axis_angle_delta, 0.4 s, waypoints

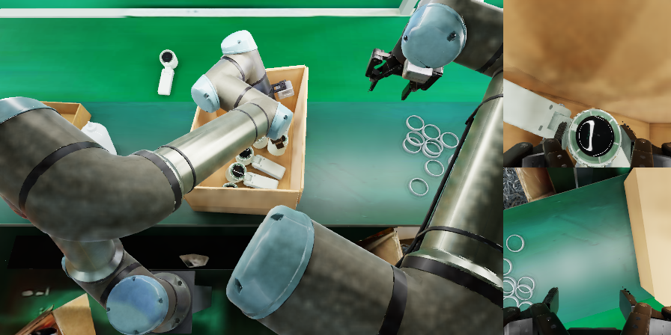R 454 -343 341, 0 0 -100, 29 96 0, 69. L 443 -108 121, -35 -37 -86, -91 -8 40, 59. Camera 27 -27 920, 38 0 -93, 0 -100 0

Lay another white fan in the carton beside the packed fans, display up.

right position: 0.0 0.0 0.0; rotation: -0.21 0.95 0.21 0.2; gripper: 6.9
left position: 1.2 -1.4 -3.8; rotation: -0.07 0.18 0.98 7.2; gripper: 1.9
